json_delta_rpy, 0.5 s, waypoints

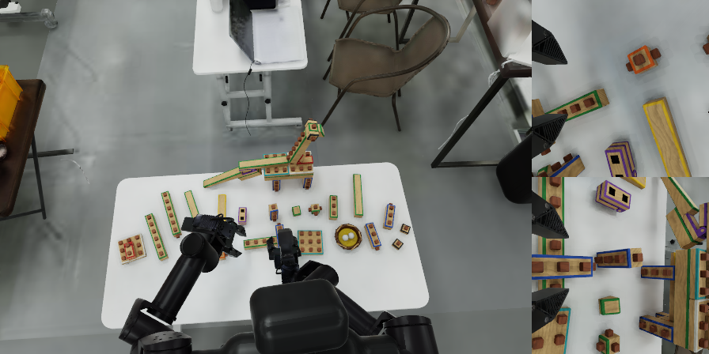R 434 -28 92, 70 4 -71, 6 -100 -1, 58. L 417 118 122, 1 -33 -94, 95 -30 12, 58. Camera 7 38 1464, 45 -2 -89, -7 -100 -1

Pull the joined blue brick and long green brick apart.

{"right": {"position": {"x": 3.4, "y": -2.7, "z": 0.9}, "rotation": {"roll": -0.6, "pitch": -0.3, "yaw": 0.3}, "grip": 0.55}, "left": {"position": {"x": 31.8, "y": -69.4, "z": -49.7}, "rotation": {"roll": -9.8, "pitch": 10.4, "yaw": 19.9}, "grip": 0.55}}
